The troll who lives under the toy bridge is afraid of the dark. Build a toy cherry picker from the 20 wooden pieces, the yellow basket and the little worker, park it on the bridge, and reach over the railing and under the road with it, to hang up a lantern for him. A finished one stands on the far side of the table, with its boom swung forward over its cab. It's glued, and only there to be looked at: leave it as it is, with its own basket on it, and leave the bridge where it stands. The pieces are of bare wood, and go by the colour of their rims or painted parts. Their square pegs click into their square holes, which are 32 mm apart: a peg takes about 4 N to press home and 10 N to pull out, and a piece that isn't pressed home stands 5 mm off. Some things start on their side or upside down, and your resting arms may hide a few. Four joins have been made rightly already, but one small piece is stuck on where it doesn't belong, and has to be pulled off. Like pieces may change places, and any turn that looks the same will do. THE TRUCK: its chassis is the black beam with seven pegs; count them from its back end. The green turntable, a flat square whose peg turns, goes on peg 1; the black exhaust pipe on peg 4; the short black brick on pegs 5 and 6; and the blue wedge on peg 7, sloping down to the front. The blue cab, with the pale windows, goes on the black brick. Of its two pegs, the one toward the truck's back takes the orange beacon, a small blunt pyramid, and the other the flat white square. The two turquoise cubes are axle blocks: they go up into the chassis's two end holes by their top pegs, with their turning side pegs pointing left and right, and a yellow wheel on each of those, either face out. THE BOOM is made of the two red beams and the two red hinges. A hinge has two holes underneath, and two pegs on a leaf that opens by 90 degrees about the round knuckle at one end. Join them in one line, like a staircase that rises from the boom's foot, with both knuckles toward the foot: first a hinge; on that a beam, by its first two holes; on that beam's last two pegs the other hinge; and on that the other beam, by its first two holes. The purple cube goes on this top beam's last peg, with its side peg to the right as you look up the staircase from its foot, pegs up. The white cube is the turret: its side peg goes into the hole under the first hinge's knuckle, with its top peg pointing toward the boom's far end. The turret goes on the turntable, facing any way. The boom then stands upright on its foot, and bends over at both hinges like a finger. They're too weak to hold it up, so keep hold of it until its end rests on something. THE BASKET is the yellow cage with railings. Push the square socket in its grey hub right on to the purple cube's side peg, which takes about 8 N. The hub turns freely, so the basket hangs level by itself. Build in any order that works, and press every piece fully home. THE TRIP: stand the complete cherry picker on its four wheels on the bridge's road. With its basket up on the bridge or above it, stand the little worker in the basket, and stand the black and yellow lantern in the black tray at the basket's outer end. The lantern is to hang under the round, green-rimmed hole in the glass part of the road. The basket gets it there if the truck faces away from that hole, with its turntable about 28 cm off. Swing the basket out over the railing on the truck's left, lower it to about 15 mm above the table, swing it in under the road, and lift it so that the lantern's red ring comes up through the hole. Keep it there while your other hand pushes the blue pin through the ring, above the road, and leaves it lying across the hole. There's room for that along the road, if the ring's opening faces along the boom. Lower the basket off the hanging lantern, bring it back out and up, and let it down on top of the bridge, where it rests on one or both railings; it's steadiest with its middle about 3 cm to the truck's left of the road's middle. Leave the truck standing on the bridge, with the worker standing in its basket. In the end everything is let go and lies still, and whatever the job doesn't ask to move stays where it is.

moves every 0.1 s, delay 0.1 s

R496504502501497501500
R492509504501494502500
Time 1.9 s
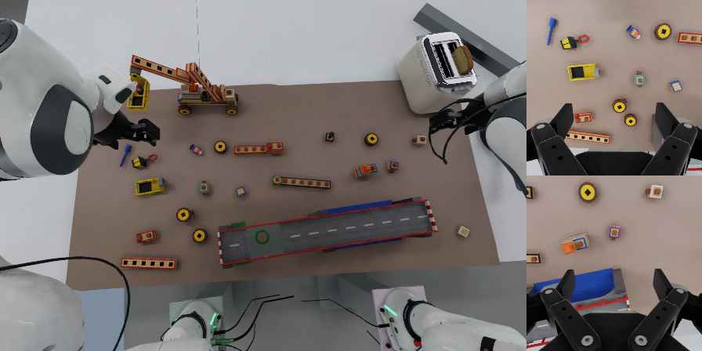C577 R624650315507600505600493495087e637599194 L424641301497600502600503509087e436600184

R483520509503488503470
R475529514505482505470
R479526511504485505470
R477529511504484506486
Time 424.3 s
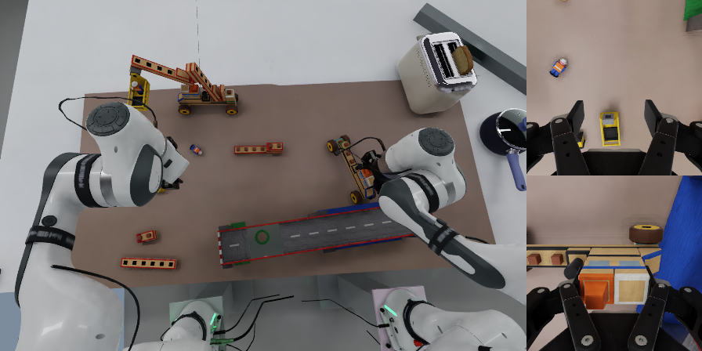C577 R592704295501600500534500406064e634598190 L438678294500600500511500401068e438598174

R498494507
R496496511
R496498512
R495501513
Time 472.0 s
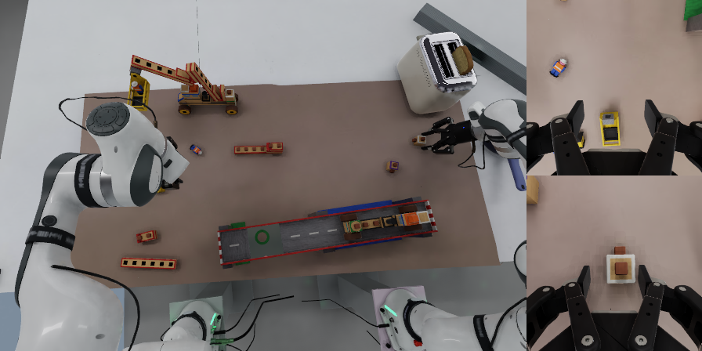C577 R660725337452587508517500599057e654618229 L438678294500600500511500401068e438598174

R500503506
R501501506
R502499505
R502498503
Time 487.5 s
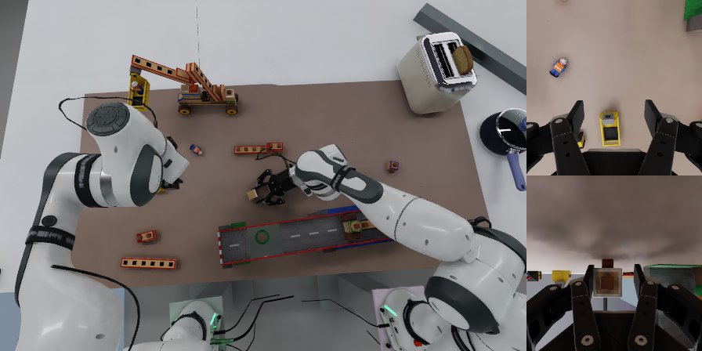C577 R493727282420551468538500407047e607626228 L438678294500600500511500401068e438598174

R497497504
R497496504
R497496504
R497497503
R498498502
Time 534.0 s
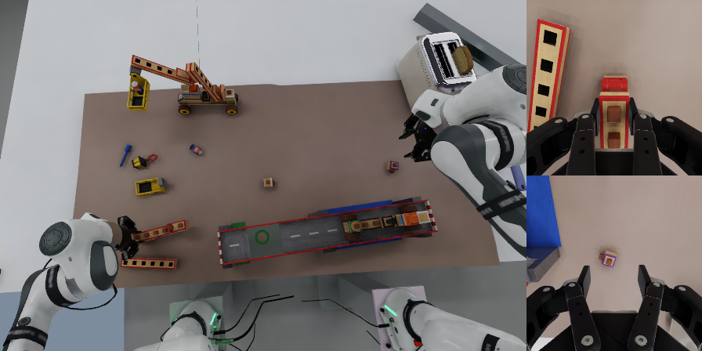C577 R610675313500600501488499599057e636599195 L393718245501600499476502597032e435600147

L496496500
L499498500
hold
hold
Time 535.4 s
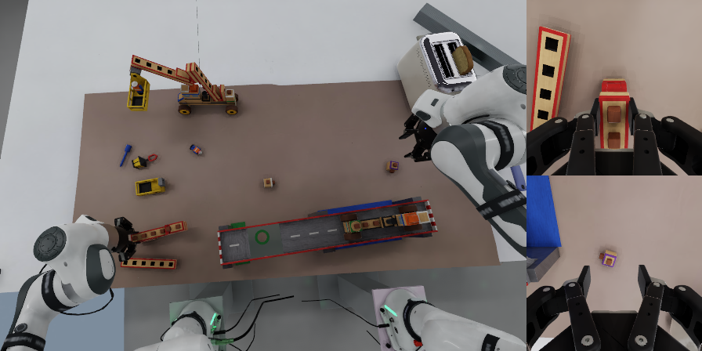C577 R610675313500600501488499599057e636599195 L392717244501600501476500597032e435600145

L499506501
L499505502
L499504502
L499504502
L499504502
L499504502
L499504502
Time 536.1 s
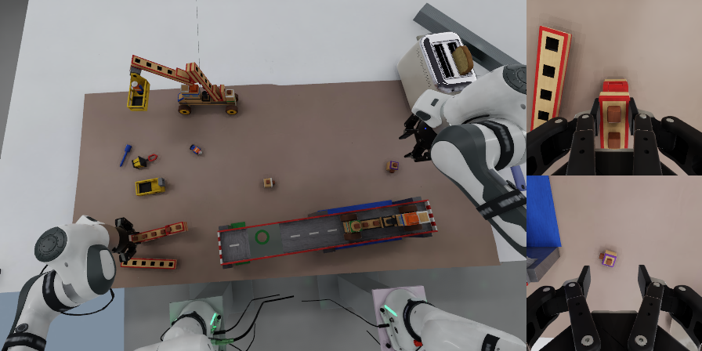C577 R610675313500600501488499599057e636599195 L392718244501600501476500597032e435600145

L499503502
L500501502
L500499502
L500498502
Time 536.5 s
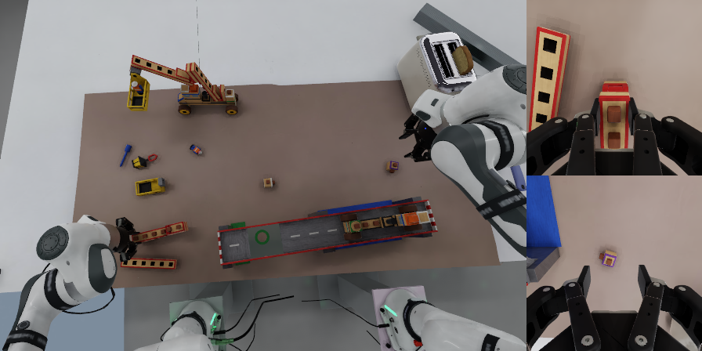C577 R610675313500600501488499599057e636599195 L392719244501600500476500597032e435600147

L500498502
L500498502
L501498501
hold
hold
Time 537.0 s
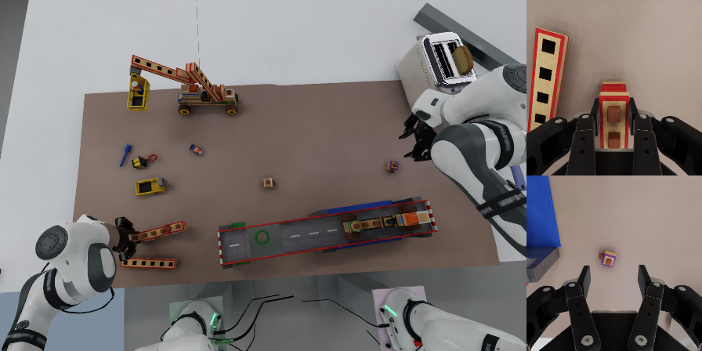C577 R610675313500600501488499599057e636599195 L391719245501600500476500597032e435600147

L502500500
L502500500
L502500500
L502500500
L502500500
hold
hold
L501500499
hold
L501501500
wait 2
L500501500
L500502500
L500502499
L500502499
L500502499
L500502499
L501502499
L501503499
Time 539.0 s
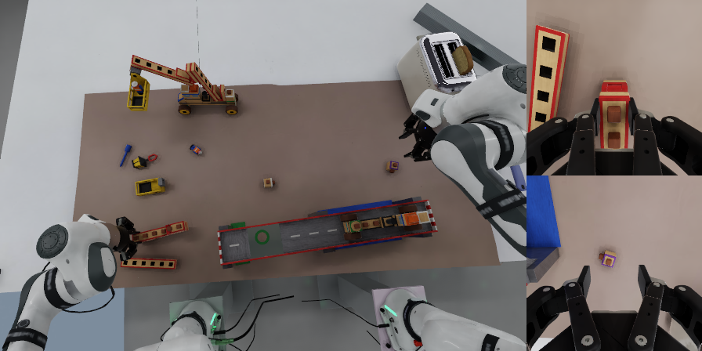C577 R610675313500600501488499599057e636599195 L392719244502600499476501597032e435599147

L501503499
L501504499
L501504499
L501504498
L501504498
L501504498
L501504499
L500503499
L500502500
hold
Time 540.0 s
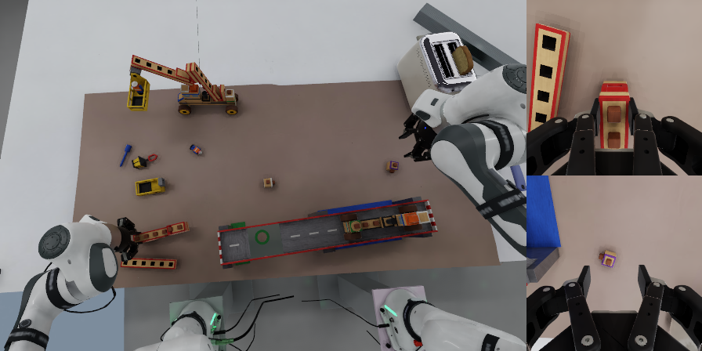C577 R610675313500600501488499599057e636599195 L392720244502600499477501597032e435599147

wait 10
L499501499499499500490
L499503499
L500506499
L500508498
L501511497498500499490
L501513496
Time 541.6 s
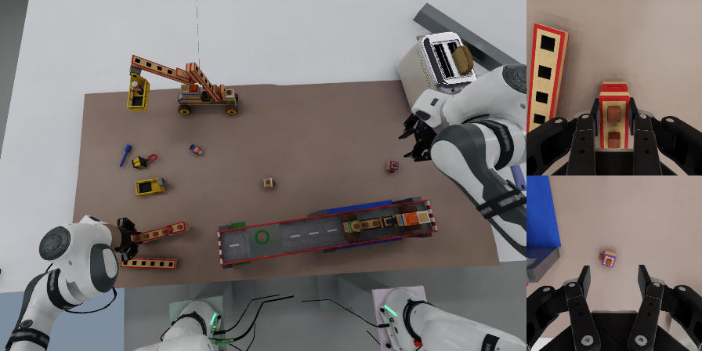C577 R610675313500600501488499599057e636599195 L392721244502600500476500597032e435599147

L502516495497500499490
L502518494497500499490
L502519493496500499490
L503520492496500499490
L503520492496500499490
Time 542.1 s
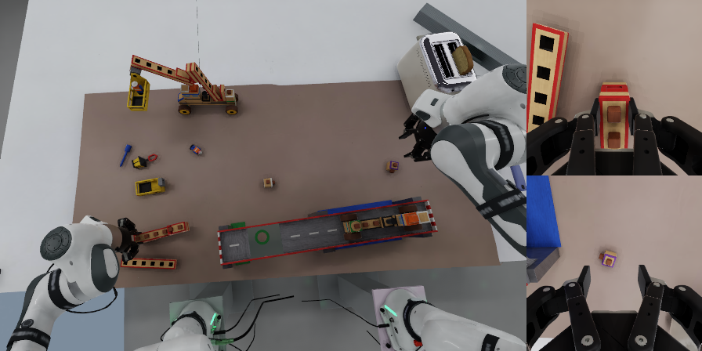C577 R610675313500600501488499599057e636599195 L392722244502600500476500597032e435599148

L503520491495500498490
L503518492496500499490
L503518492496500499490
L503518492496500499490
L503518492496500499490
L502514494497500499490
L501509497
L500505499499500499490
L499502501
L499502501
L499502501
L499502501
L499502501
L499502501
L499502501
L499502501
L499502501
L499502501
L499502501
L501497501
L503492502
L515487508
L528481513
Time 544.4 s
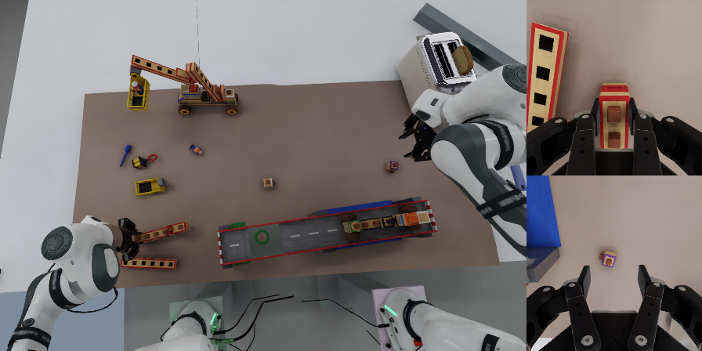C577 R610675313500600501488499599057e636599195 L392722244502600500476501597032e435599148

L528482512
L536483514499501500490
L542484516
L549485517
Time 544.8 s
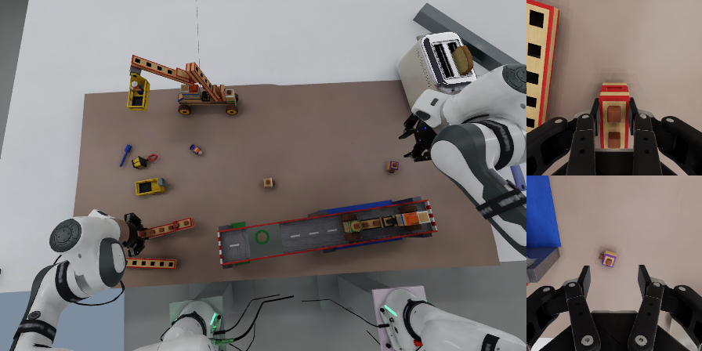C577 R610675313500600501488499599057e636599195 L399720248502600500477501597032e436599149

L541486513
L541486512500501499490
L542486513
L547486515
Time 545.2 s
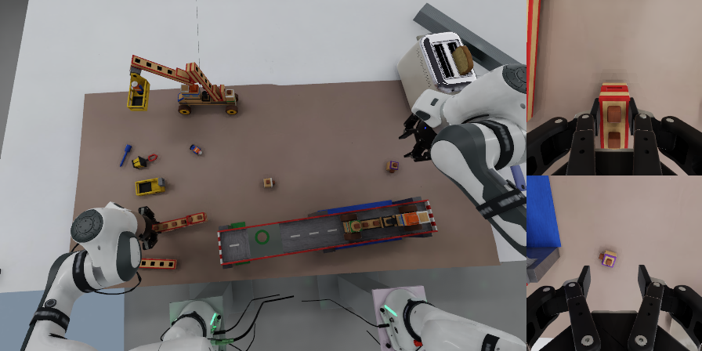C577 R610675313500600501488499599057e636599195 L410718253501600500479500598032e436599150

L540487512
L541487513499501499490
L542488514
L547488517
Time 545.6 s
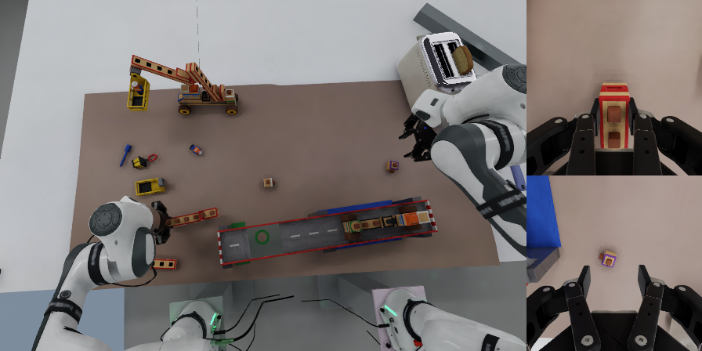C577 R610675313500600501488499599057e636599195 L421716258502600501480499598032e437599150

L539491514
L540493516497500499490
L542494517497500498490
L547495520497501498490
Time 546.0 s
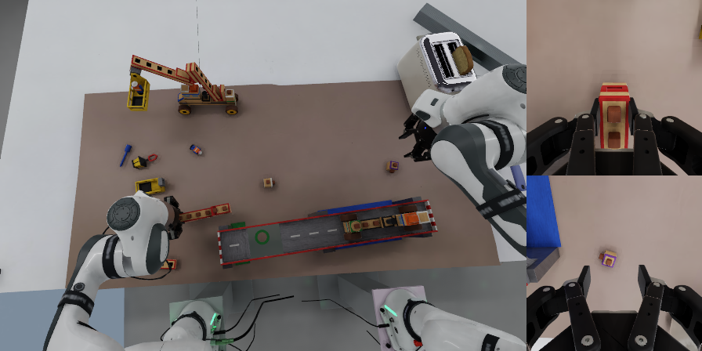C577 R610675313500600501488499599057e636599195 L431714262502600503481498598032e438599151

L540496517496501499490
L541496518496501499490
L543495519496500499490
L548495521497500499490
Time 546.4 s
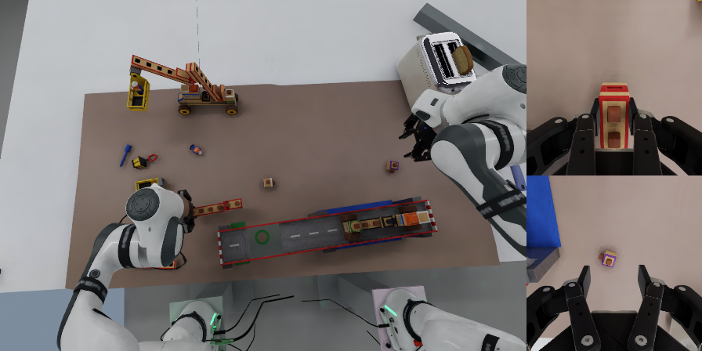C577 R610675313500600501488499599057e636599195 L441713266502600502482498598032e438598155

L540495516497500499490
L542496516497500499490
L544495517497500499490
L549494519497500499490
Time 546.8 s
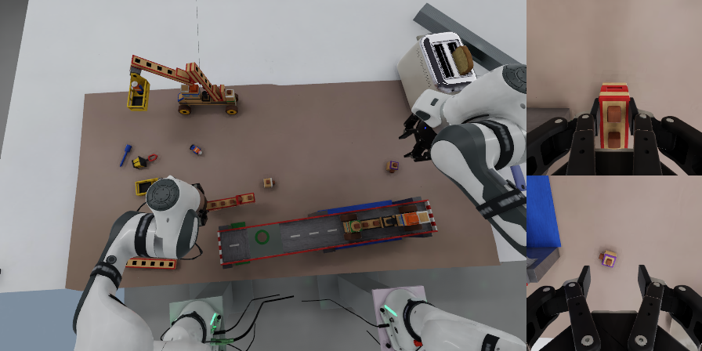C577 R610675313500600501488499599057e636599195 L452712271502600503483498599032e439598161

L541495516496500499490
L543496517496500499490
L544496518496500499490
L549495520497501499490
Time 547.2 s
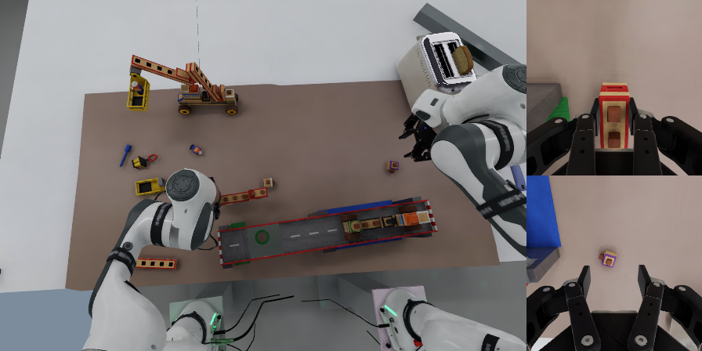C577 R610675313500600501488499599057e636599195 L463710276503600503484498599032e441598166

L542496515497500499490
L543496515496500499490
L544496516496500500490
L549495519497501500490
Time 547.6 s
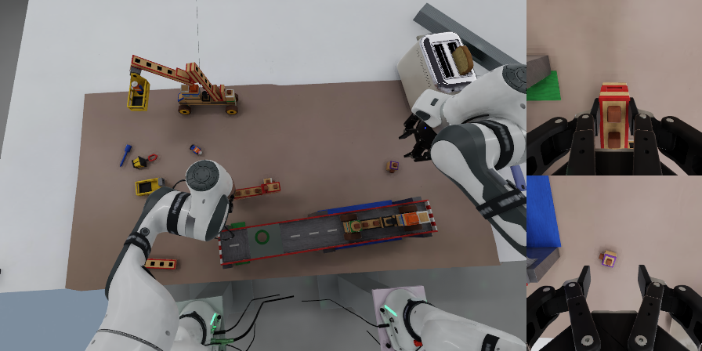C577 R610675313500600501488499599057e636599195 L474710281503600502486498599032e442598173

L541496516497501500490
L541497516497501501490
L541497517497500501490
L543496519497500502490
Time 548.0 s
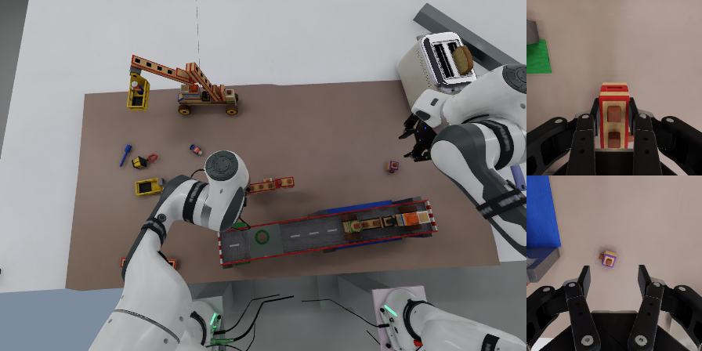C577 R610675313500600501488499599057e636599195 L485709286505600502487499599032e444599179

L537497517498501502490
L533499516498501503490
L527501514498501504490
L524501512498501504490
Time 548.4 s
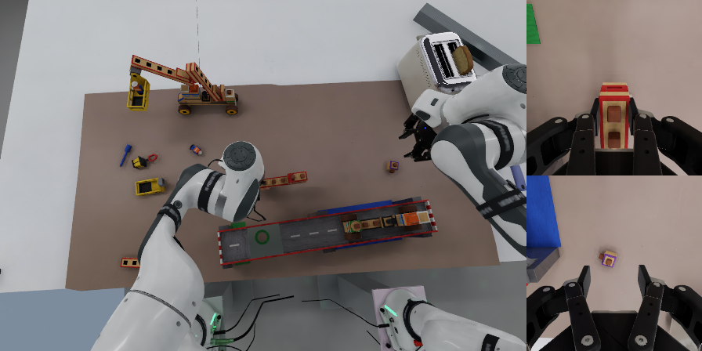C577 R610675313500600501488499599057e636599195 L496708290507600501487500599032e446601186

L522501511499501504490
L519501509499500504490
L515500507499500504490
L512500506499500504490
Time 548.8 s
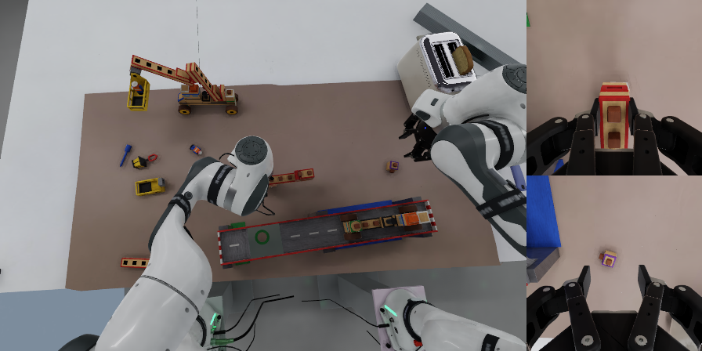C577 R610675313500600501488499599057e636599195 L501709292507600501488500599032e447602190

L511500505499500504490
L510502505499500504490
L511503505499501504490
L510503504499501504490
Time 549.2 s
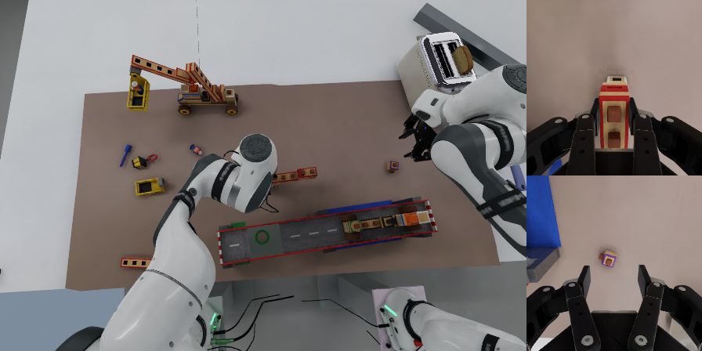C577 R610675313500600501488499599057e636599195 L504709294507600500488500599032e448603193

L508502503499500504490
L506500502499500504490
L504499502500500504490
L503498501500500504490
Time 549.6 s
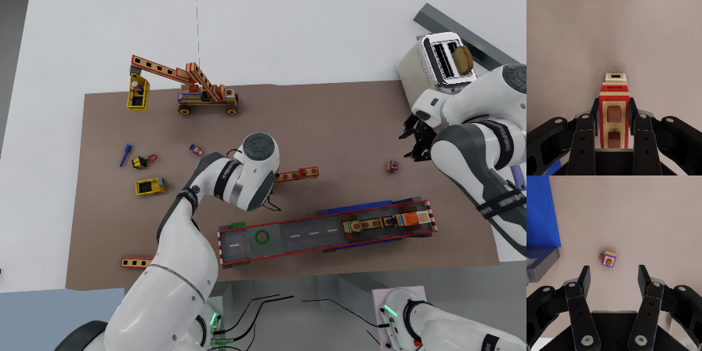C577 R610675313500600501488499599057e636599195 L505710294507600500488501599032e448604194

L503498501500500504490
L504499500499500504490
L503500501
L502501501
